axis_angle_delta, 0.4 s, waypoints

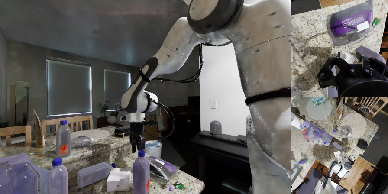R 507 -6 115, -4 6 -100, -97 25 5, 66. Camera 30 398 406, 71 -71 1, -71 -71 -2

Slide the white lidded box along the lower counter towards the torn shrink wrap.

position: 1.6 1.6 -2.5; rotation: -0.14 -0.05 0.99 12.6; gripper: 6.6
